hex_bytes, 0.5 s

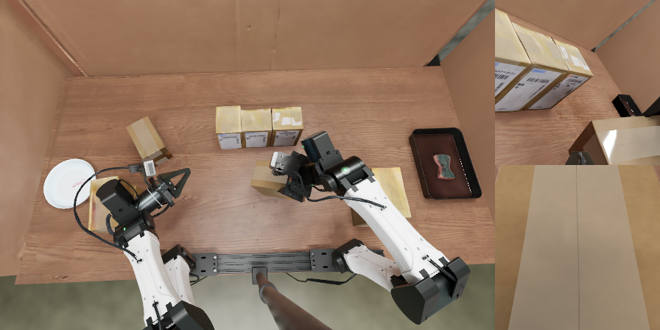R 101 723 205, -49 85 17, 28 -2 96, 79. L -177 669 207, 73 9 68, 52 -72 -46, 0. Camera 908, -1 95 32, 100 1 0

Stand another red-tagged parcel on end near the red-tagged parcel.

6768907117E13517BA471800800800800800800FFF
